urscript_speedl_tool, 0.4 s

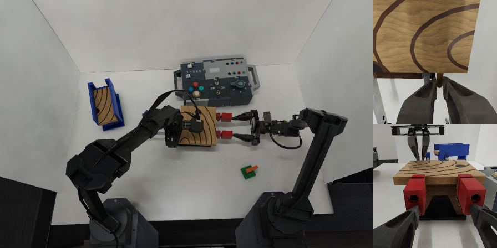R 198 922 379, -100 1 4, 4 -1 100, 66. L -57 900 332, 0 100 1, -6 1 -100, 6. Camera 1017, -1 92 39, 100 1 0

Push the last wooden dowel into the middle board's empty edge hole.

speedl(in_tool([0.000, 0.000, 0.000, 0.00, 0.00, 0.00]), a=5) # right
rq_move(1) # right
speedl(in_tool([0.023, 0.000, 0.000, -0.01, 0.00, -0.03]), a=5) # left
rq_move(255) # left
